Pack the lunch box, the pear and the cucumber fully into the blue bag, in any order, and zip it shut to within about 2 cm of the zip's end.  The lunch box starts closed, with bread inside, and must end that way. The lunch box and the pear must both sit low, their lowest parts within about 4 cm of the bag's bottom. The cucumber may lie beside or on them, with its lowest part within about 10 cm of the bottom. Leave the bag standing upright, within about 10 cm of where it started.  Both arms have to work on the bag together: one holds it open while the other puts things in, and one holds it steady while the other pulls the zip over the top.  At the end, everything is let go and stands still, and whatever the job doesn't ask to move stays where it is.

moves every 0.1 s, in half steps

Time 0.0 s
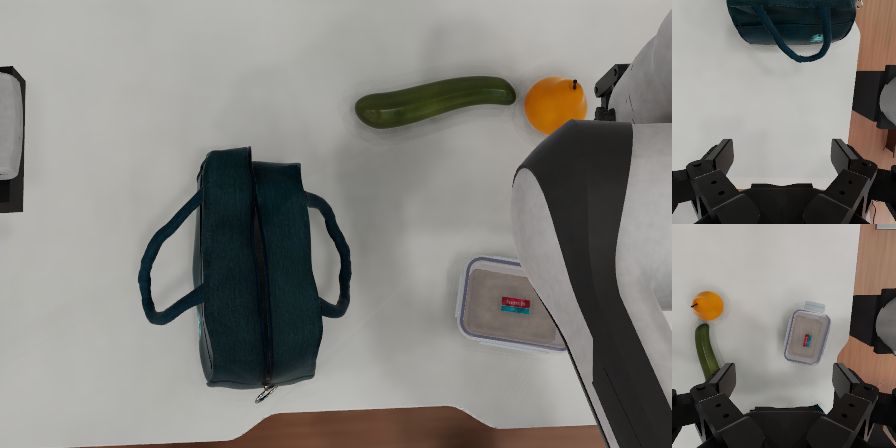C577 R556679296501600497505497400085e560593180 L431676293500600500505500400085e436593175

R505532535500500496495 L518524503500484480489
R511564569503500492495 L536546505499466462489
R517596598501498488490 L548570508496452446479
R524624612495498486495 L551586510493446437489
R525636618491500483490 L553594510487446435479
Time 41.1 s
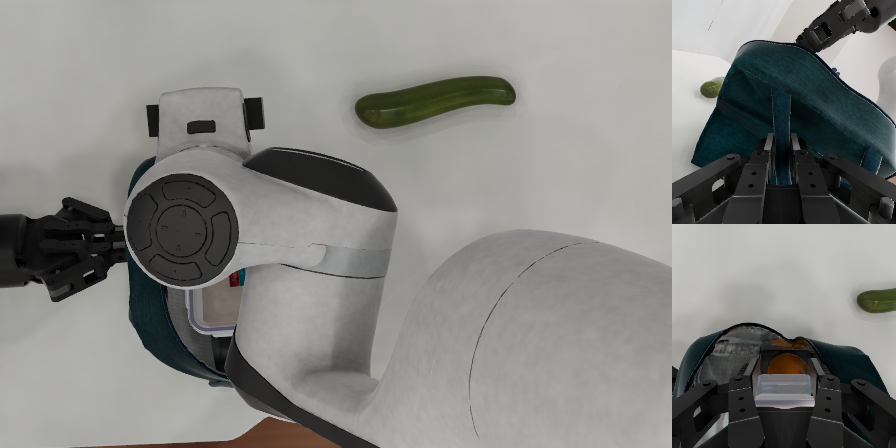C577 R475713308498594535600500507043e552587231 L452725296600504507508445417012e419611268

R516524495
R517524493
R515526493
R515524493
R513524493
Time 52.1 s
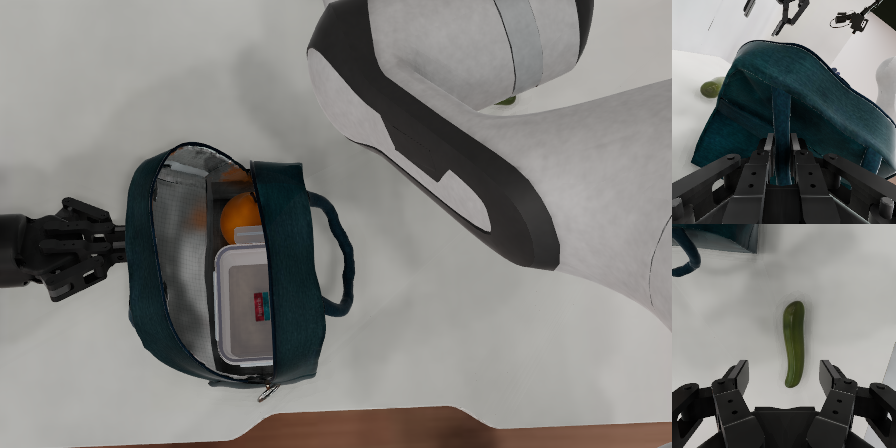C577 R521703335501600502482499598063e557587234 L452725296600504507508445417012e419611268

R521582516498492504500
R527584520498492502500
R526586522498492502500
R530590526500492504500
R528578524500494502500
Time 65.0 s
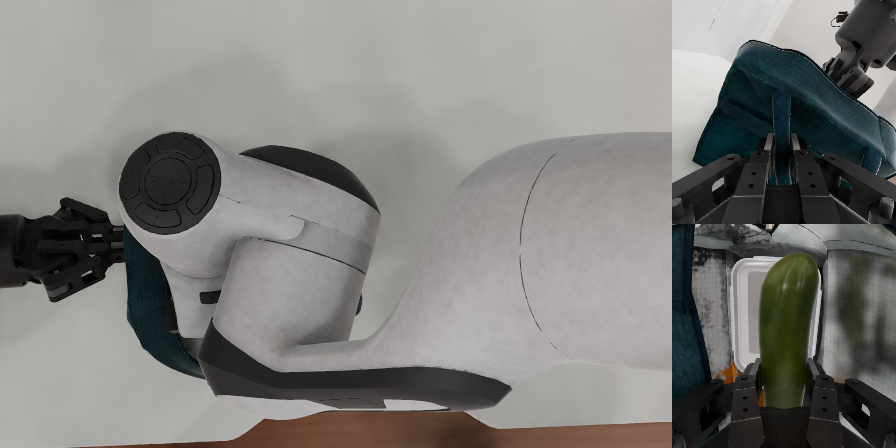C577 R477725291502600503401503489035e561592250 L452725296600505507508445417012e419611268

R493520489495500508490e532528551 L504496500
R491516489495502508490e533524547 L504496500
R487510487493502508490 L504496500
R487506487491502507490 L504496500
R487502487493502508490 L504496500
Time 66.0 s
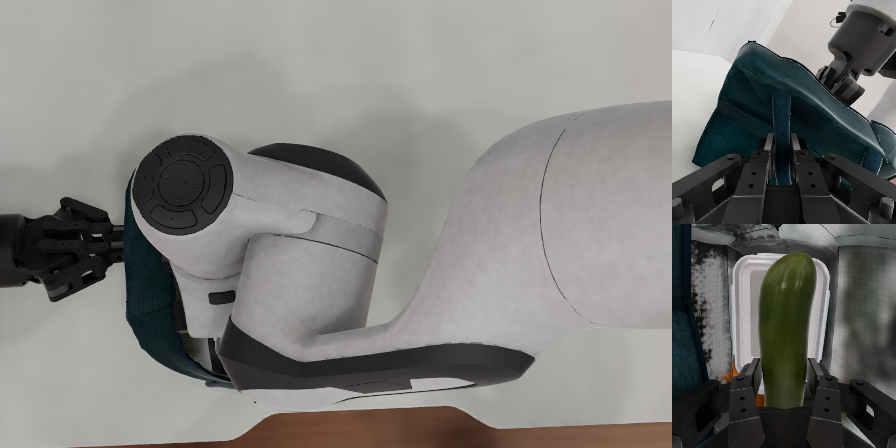C577 R478728291502600502401502489047e563595254 L452725296600505507508445417012e419611268

R485496491498500506514
R481496491497500508500 L504498498
R481496491497500508500 L504498498
R481496491497500508500 L504498498
R481496491497500508500 L504498498
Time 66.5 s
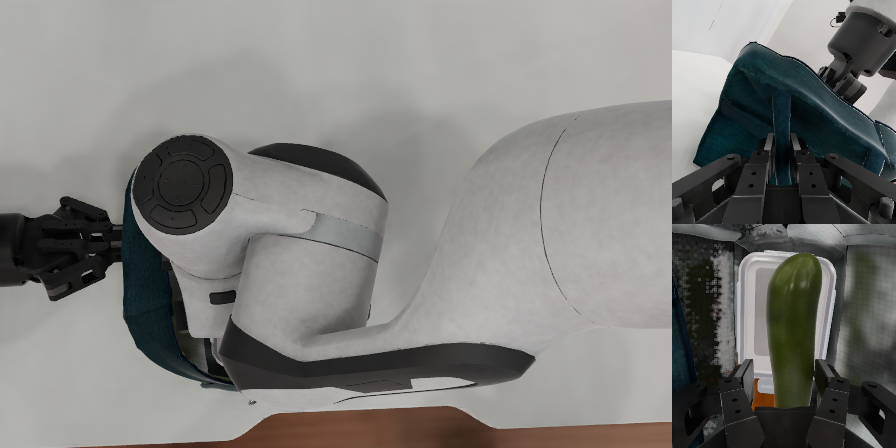C577 R478728291502600502401502489054e564595254 L452725296600505507508445417012e419611268

R481496491497500508500 L504498498
R481496491497500508500 L504498498
R481496491497500508500 L504498498
R481496491497500508500 L504498498
R481496491497500508500 L504500498
R481496491497500508500 L504500498
R481496491497500508500 L504500498
R481496491497500508500 L504500498
R481496491498500506500 L504500498
R481496491498500506500 L504500498
R481496491498500506500 L504500498
R475466490498500506500 L504500498
R469436490498500506500 L504500498
R465396489498500506500e578514506 L504500498
R465366487496502506500e597522511
R475348486491502507500
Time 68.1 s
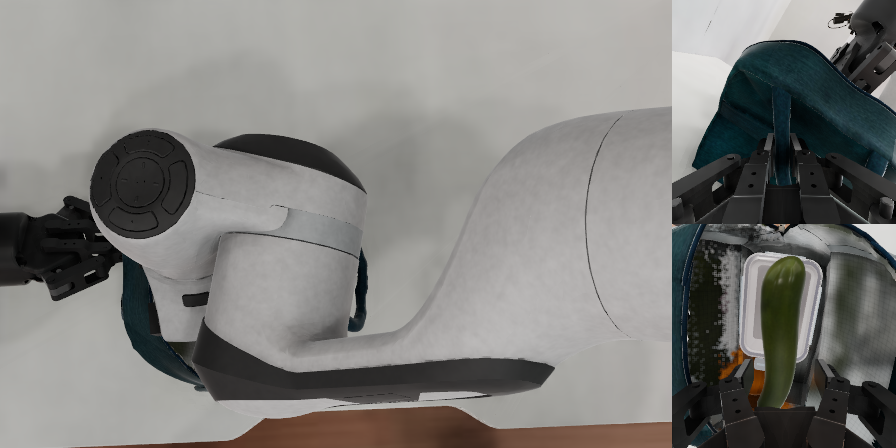C577 R474715290504600504401504489054e570595253 L453724296600503506507445417012e419611268

R479336488491502511500 L496504500
R496368476493524512500 L494504500
R511406457493548510500e578514482 L492506499
R523454436495570508500e555500466 L492506499
R528486422496582504500 L492506499
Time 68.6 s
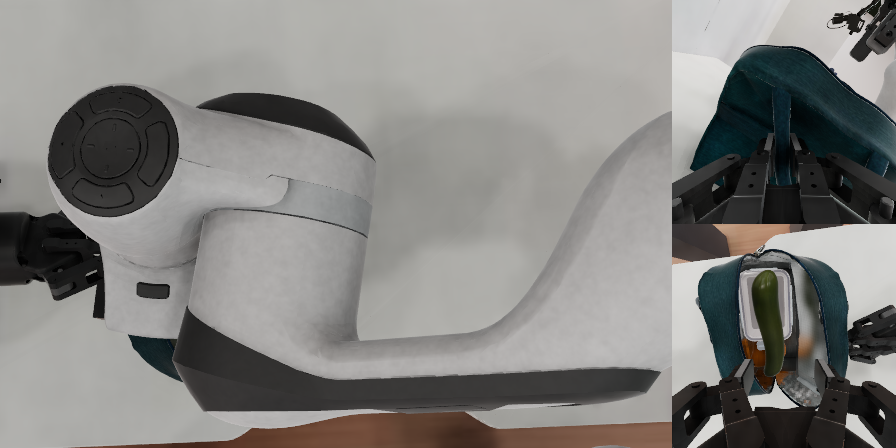C577 R472693288498600506401497514054e584597251 L453724296600503506506445417012e420610267

R533506412496588504494 L496500500499498516490
R535514410498590504494 L500492500498498528490
R535514414498592506492 L506484500497498538490
R532514416497592508500 L516474499497500544490
R530514418497592508500 L522468498497500546490
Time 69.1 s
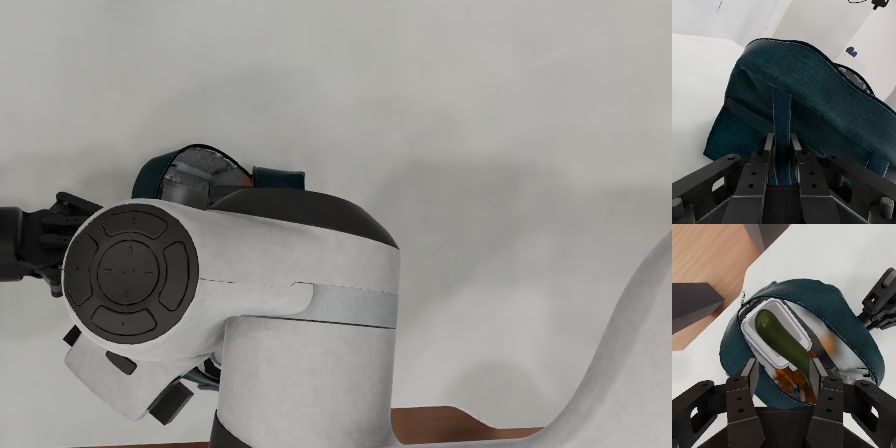C577 R476693275500599510427493568046e588595243 L453724296598521507517447417012e423602258

R530514420497592510500 L524468496497500546490
R530518422497592512500 L525470494497500546490
R530522426497592512500 L521472494497500544490
R529528430497592512494 L519474493497500544490
R529532434497592512494 L519476493497502544490
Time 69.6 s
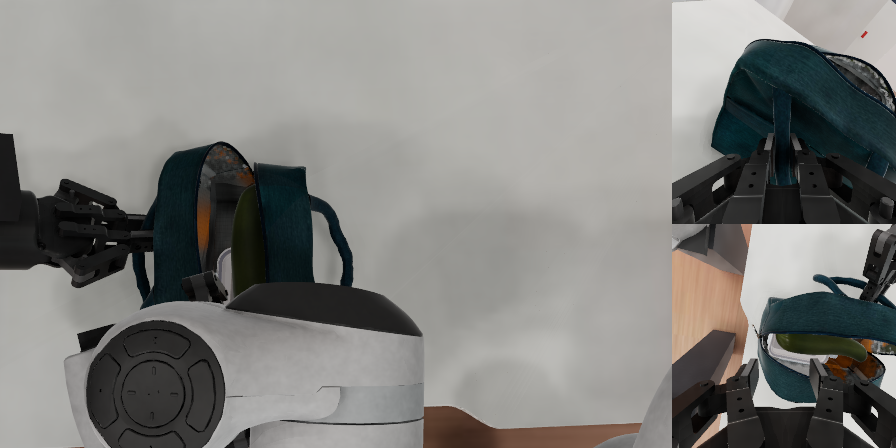C577 R479694264499599514480486597043e591594234 L456720297587549507533452419012e428589235

R527538440499592514492 L523476494497502544490
R526544444499592514500 L525478494497502544490
R526550450497592514500 L527480494497502544490
R526554454497592514500 L527482494497502544490
R525558462497592514500 L527482494497502542490
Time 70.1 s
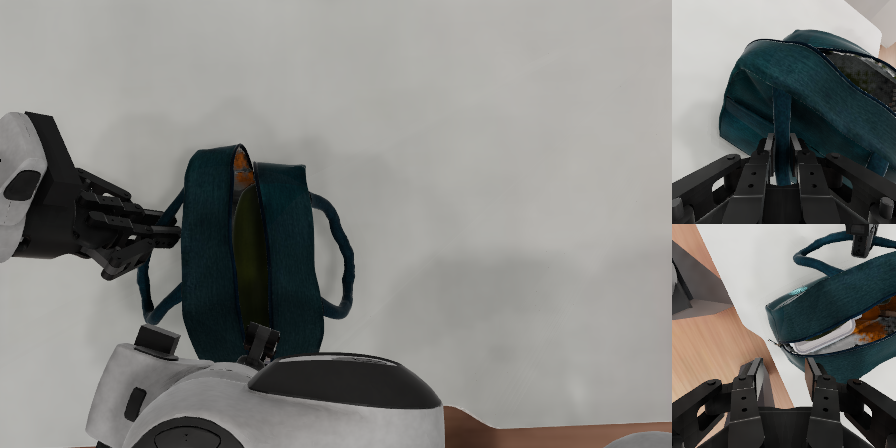C577 R481698256498598518540484590038e592593227 L460718297570571506546461420012e429585216

R523564466497592514500 L527484494497502542490
R520572471497594514500e454476440 L521488494500502530490
R518578477497594514500e438472443 L512490495501502516490
R515588485497594512500 L506494496502504506490
R515596491497594510500 L500496498
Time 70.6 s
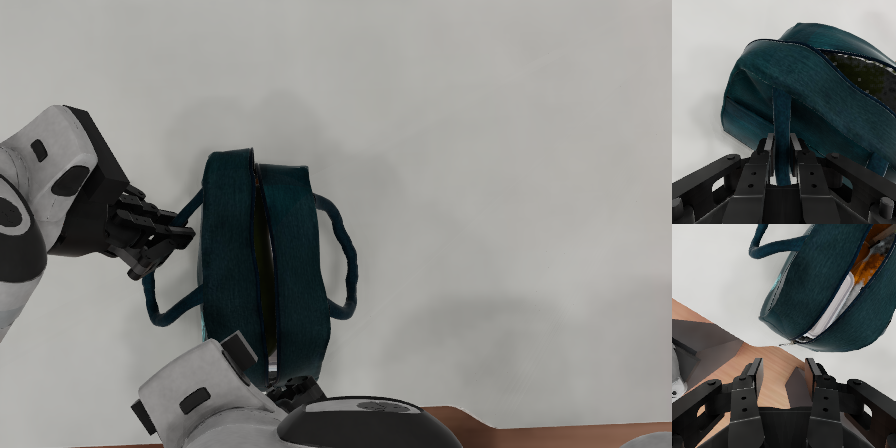C577 R483706252495597522586493551038e589591219 L463716296559581506551468420012e430585208

R513602493497594510500 L502496498
R510604495497594512500 L502496500
R510584495496566506500 L504494500
R512564497494536500500 L504494502
R512544499494516496500 L504494502
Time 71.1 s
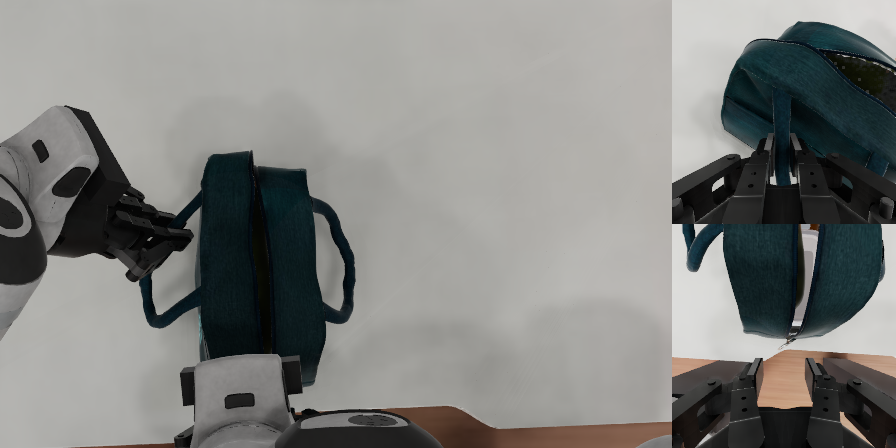C577 R483716252497597523600501510038e577587215 L463717296558582505550469419012e430585208

R512532499494508496500 L506494502
R510526499496506496500 L506496502
R510526499496504496500 L504496502
R508526497496504496500 L502498502
R508524495496502496500
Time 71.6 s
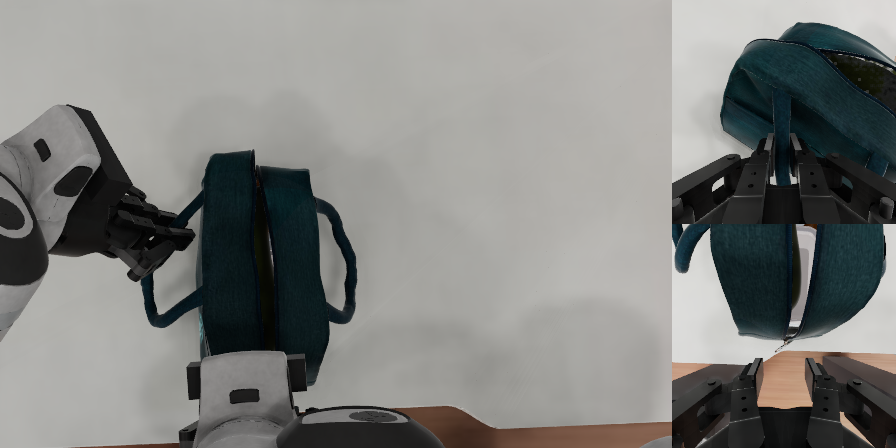C577 R484719252498597523600500507038e575586214 L463716296558582505550469419012e430585208

R504516494
R502508496
hold
R498494502
R498492502
R498492502
R498492502
R498492502
R498492502
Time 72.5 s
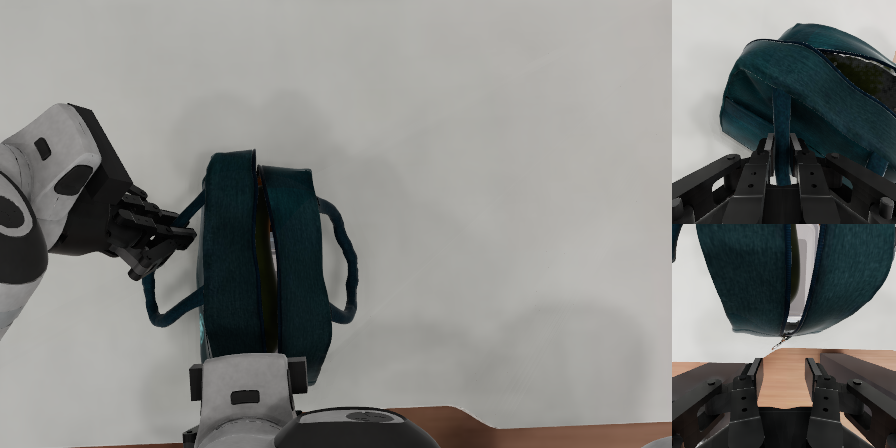C577 R484721251499598522600499506038e572586215 L463716296558581504550469419012e430585208

R498494502
R500494502
R502496500
R502496500
R504496500
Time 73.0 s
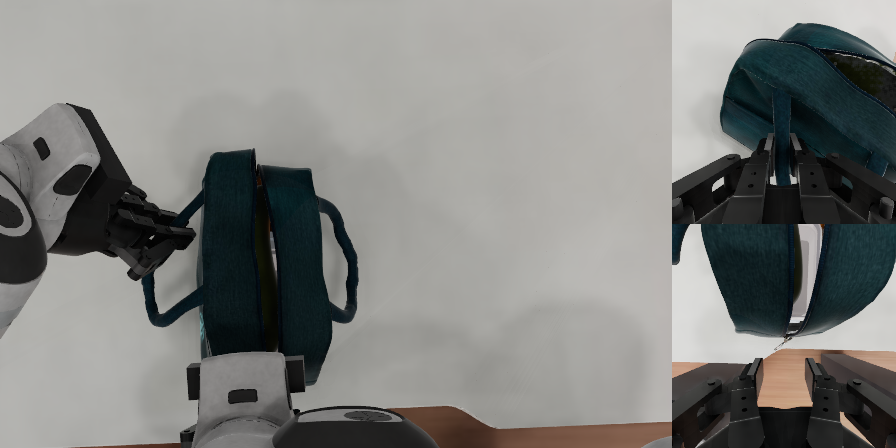C577 R484720251499598522600499507038e572586215 L463716296558581505550469419012e430585208

R504496500
R504498500
R504498498
R506500498
R504502498
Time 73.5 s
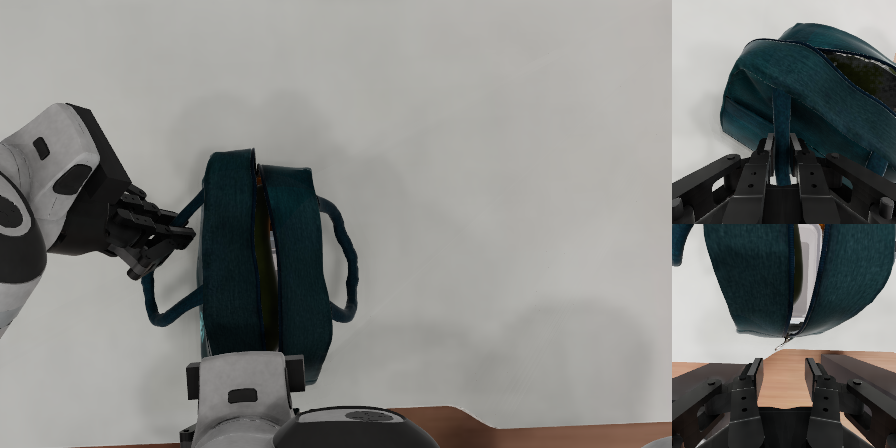C577 R484720252499598522600500507038e572586215 L463716296558581505550469419012e429585208

R504502498
R502502498
R502502498
R500528504496502500500
R497552510
R495570516494502500500
R492586521494502500500
R492586523
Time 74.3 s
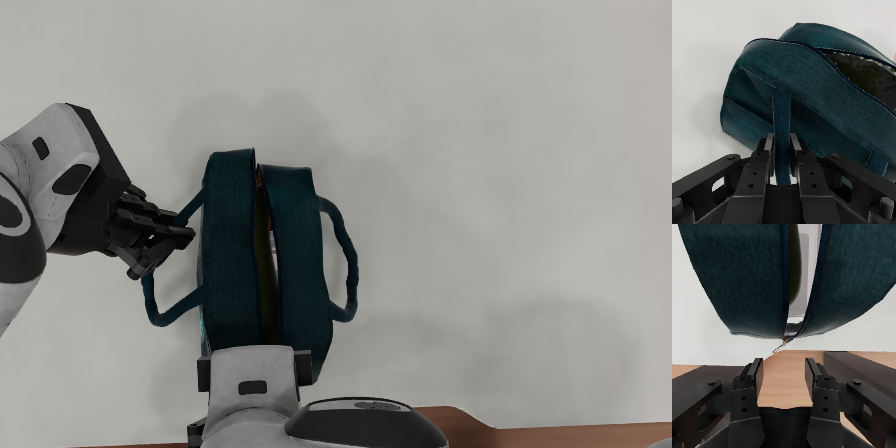C577 R485725253498598520600501506038e567585216 L463716296558581505550469419012e430585208

R490580523
R489560517
R483540515
R481526513
R481520513
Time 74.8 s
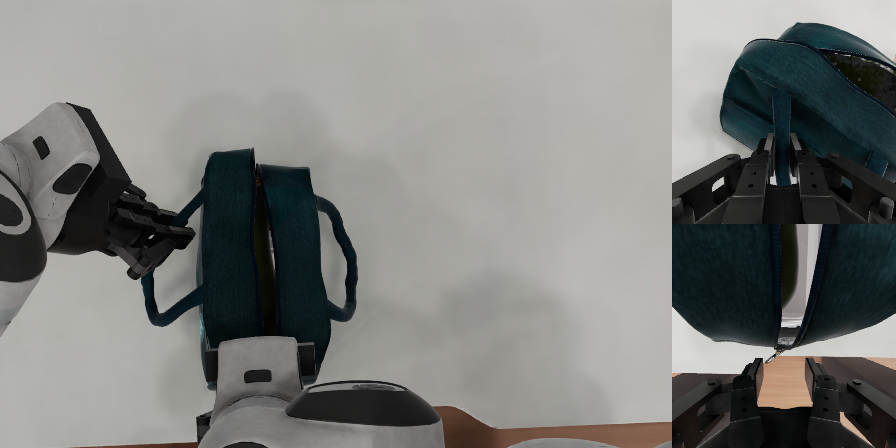C577 R485732254499598518600500506038e557585219 L463716296558581504550468420012e430585208

R483518511
R483520509
R487520507
R496522506
R502520502498500496462
